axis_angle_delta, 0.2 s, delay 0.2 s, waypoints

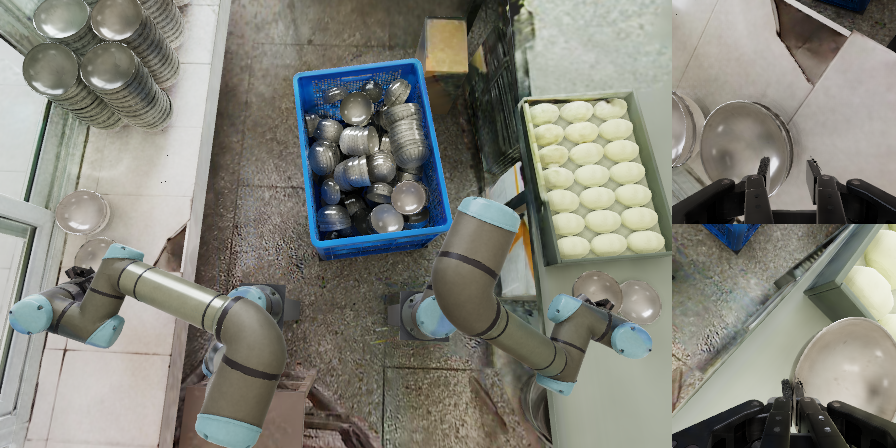R 38 -720 156, 24 -25 -94, 67 -66 34, 4. L 44 682 268, 27 19 -94, -77 -55 -34, 36. Camera -6 -14 1343, 23 3 -97, 5 -100 -2

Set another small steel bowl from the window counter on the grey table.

right position: -0.6 -0.8 -0.7; rotation: -0.48 0.04 -0.88 0.3; gripper: 0.0
left position: 0.0 0.6 -1.3; rotation: -0.46 -0.25 0.85 0.1; gripper: 3.6
